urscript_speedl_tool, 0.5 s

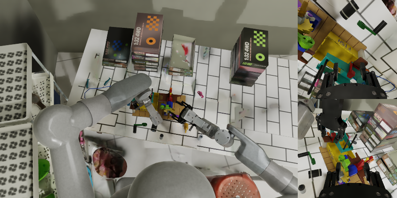R 138 1036 378, -68 38 63, 54 -32 78, 47. L -11 1097 418, 5 99 10, -83 10 -55, 45. Camera 1236, 1 93 38, 100 -2 0

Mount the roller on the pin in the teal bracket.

speedl(in_tool([0.001, 0.002, -0.001, 0.00, 0.00, 0.00]), a=5) # right
rq_move(79) # right
speedl(in_tool([0.075, -0.003, 0.063, -0.02, -0.10, 0.69]), a=5) # left
rq_move(88) # left
